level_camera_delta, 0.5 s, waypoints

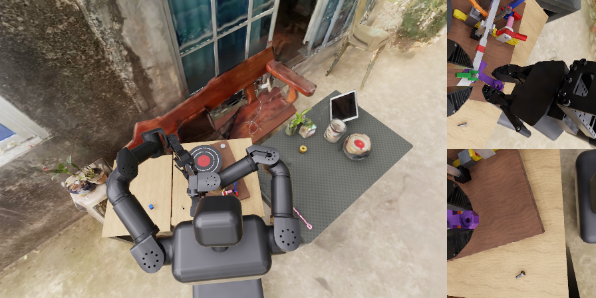R -148 1156 373, -1 98 18, -100 0 -2, 22. L -179 1102 440, 37 74 -56, -83 -1 -56, 22. Camera 1300, -2 87 49, 100 2 0

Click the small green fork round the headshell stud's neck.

R494501497500517500489 L500500500501499499499
